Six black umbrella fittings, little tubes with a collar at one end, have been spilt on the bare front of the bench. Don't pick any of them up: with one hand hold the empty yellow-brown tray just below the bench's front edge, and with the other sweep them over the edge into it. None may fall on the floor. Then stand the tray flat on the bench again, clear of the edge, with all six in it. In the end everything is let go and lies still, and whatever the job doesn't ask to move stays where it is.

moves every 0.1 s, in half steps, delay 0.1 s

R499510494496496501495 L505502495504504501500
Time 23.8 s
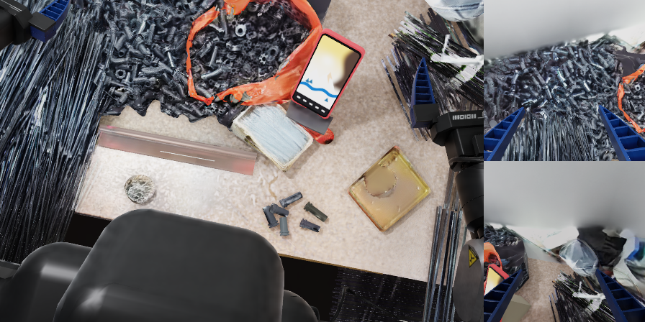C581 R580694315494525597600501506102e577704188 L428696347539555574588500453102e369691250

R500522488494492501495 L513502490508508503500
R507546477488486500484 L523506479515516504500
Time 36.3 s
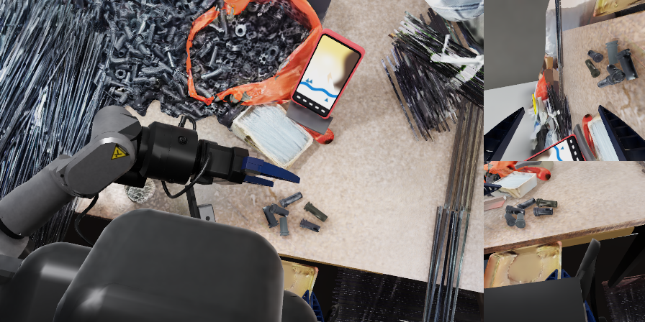C581 R533764229509553584595522476004e550667144 L521734277592534482466594506102e404721250

R501504504 L504504499
hold
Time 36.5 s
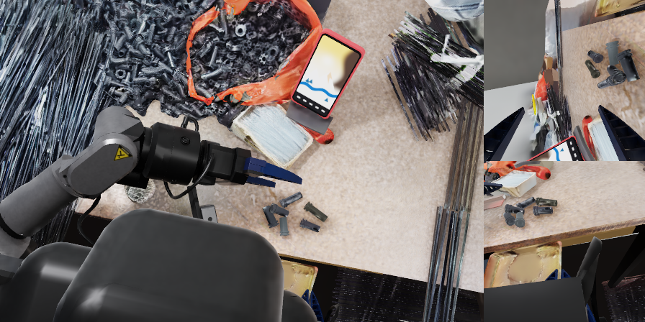C581 R533764229509553584595522476004e549668144 L522735277592534482466594506102e404721250

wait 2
R503502504498500500497 L512504502502498500500
R503502506 L525508505502492500500
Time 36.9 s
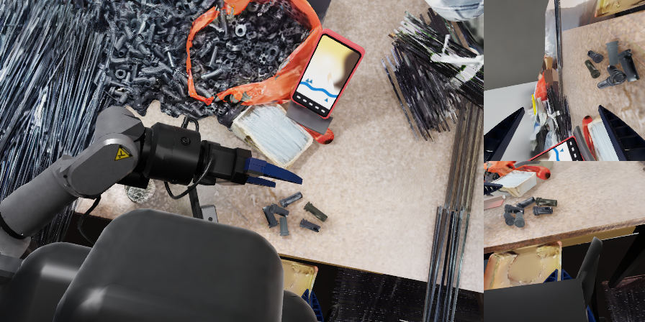C581 R533765229509553584595522476004e549668144 L522735277592534483466594506102e405721250

R505498509 L545520502500488500500
R505500509 L557530500498486500500
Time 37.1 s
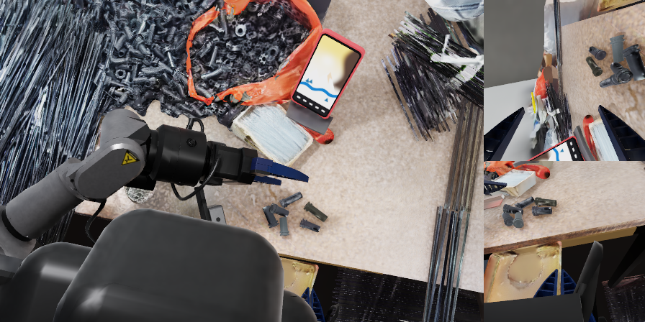C581 R533765230509554584595522476004e549668144 L525736278593534487466594506102e407722249

R505500509 L554536497498492500500
R503498510500502500497 L544536494
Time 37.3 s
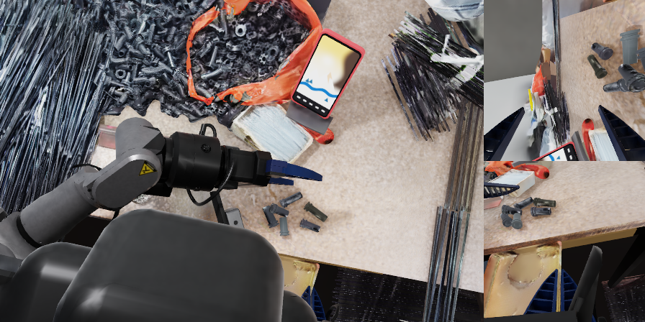C581 R534765231509554584595522476004e549668144 L531739278593534491466594504102e412724247

R501500506 L544528494
L546518494e525498523
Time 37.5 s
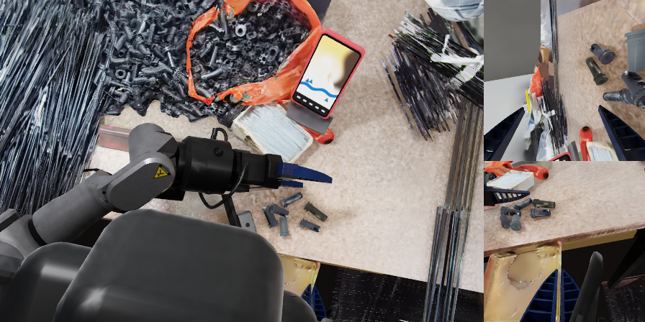C581 R534765232510554584594522475004e549668144 L536743278593535491466594504102e415724247

L546510494e522496529
L542508494
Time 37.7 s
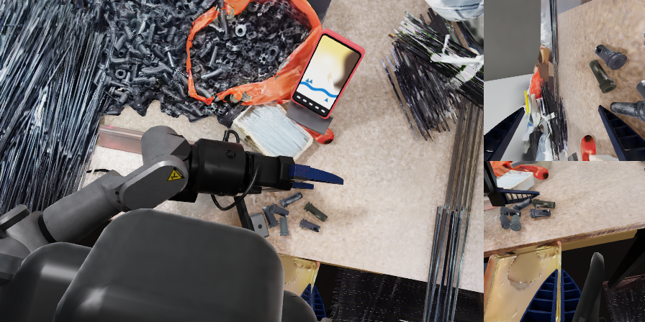C581 R534765232510554584594522475004e548668144 L540744277594534491466594503102e418724249

L529502488500506500500
L514502484500510500500
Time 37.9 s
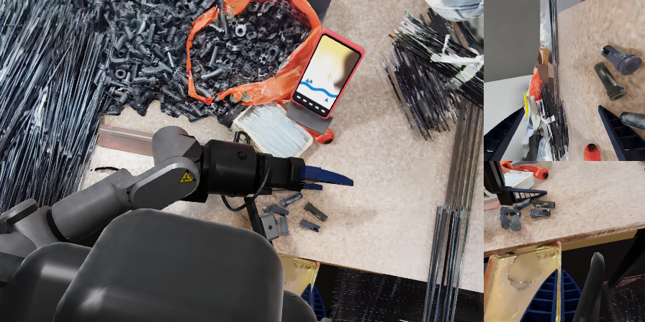C581 R534765232510554584594522475004e548668144 L544745276593534491466594504102e421724251

L500502474500516500500e490484544
L493502463498524500500e487480552
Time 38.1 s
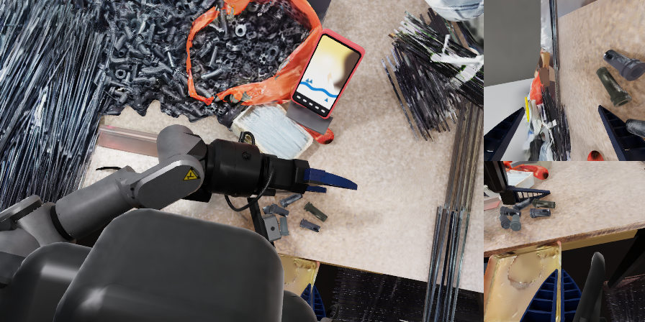C581 R534765232510554584594522475004e548668144 L545745274593534487467594505102e421723254

L489506463500522502500
L491504463498516502500
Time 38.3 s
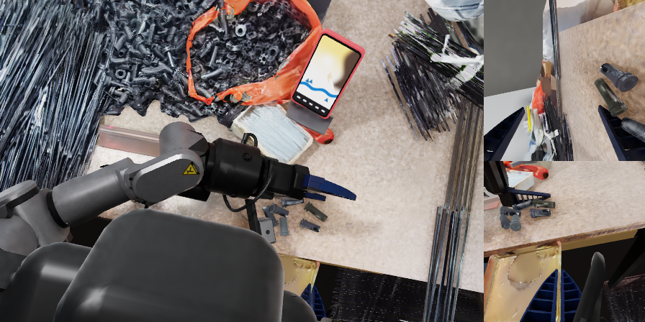C581 R534765232510554584594522475004e548668144 L545745271592534479467594508102e420722258

L491502461496508503500
L491502463496504503500
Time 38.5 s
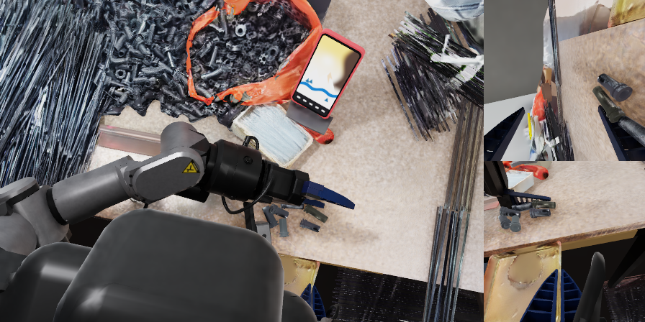C581 R534765232510554584594522475004e548668144 L544745267590534475467594509102e420721259

L494502473e486498500
L495502478496500501500e488496504
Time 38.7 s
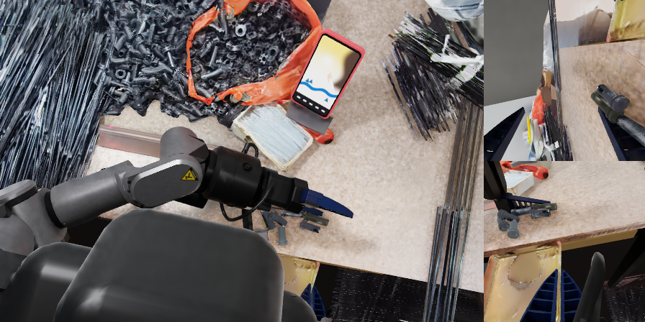C581 R534765232510554584594522475004e548668144 L543745264590534473467594508102e419722258

L495504480
L495504480
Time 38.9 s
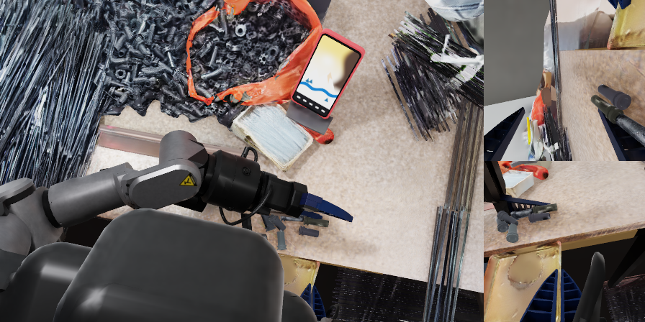C581 R534765232510554584594522475004e548668144 L543745262590534473467594507101e418721258

L494504485498500502500
L494504487
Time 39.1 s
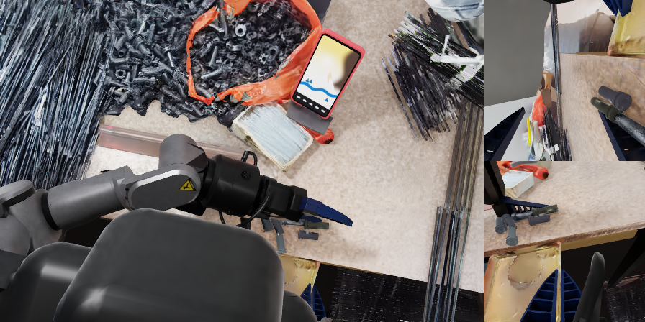C581 R534765232510554584594522475004e548668144 L543745260590534473467594507101e417721258

L496504486496502501500
L496502484
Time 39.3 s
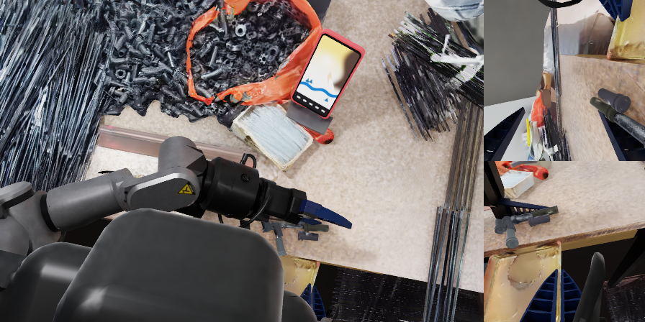C581 R534765232510554584594522475004e548668144 L543745259590534473466594506101e417722257

L496504488
L497504492
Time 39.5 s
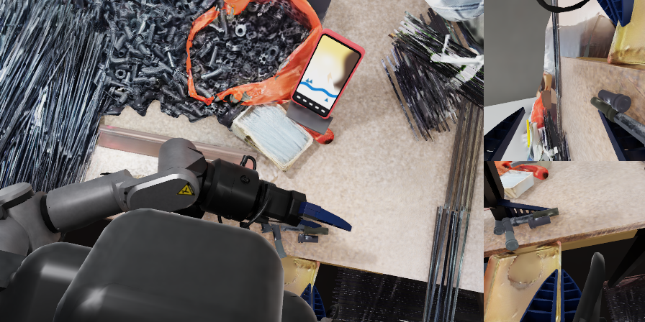C581 R534765232510554584594522475004e548668144 L542745258590533472467594506101e417722257

L495504497e495496507
L495504497e495496509
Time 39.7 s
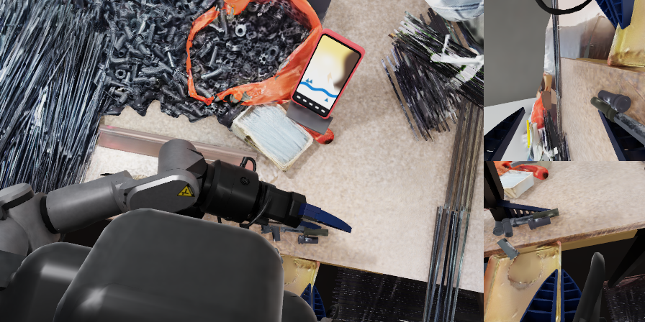C581 R534765232510554584594522475004e548668144 L542745258590533472467594506101e416722257

L497504496
L498504498
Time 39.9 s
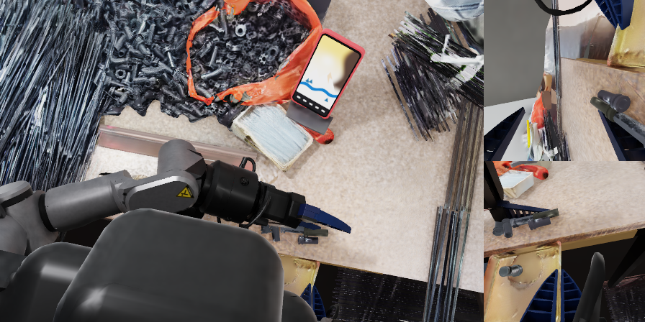C581 R534765232510554584594522475004e548668144 L542745258590533472467594506101e416721257

L498504498
L498504498
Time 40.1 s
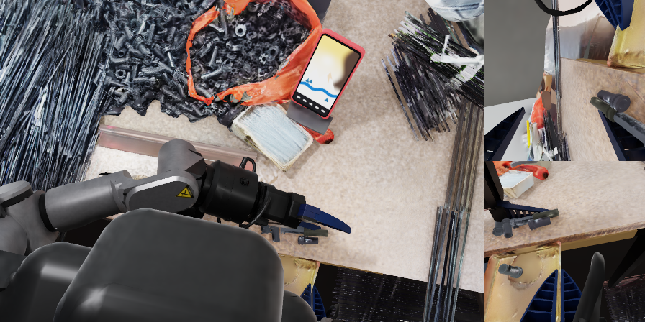C581 R534765232510554584594522475004e548668144 L542745258590533472467594506101e416721257

L498504498
hold
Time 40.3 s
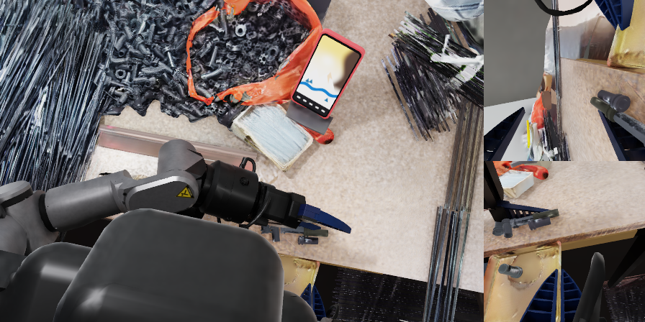C581 R534765232510554584594522475004e548668144 L542745258590533472467594505101e416721258

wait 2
R506498499 L498504498
R508498499 L499504496498502502500
R512500496 L498504484497512505500
R514500496 L497502474497522505500
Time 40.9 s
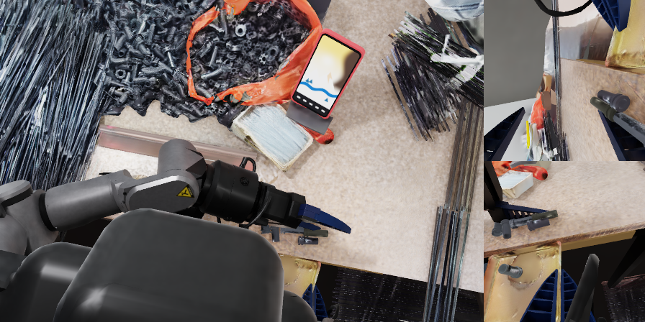C581 R535765232510554584594522475004e549668144 L542745257589534470466594505101e416721258

R512500496 L498502468496528503500
R506502499 L499502464494532503500
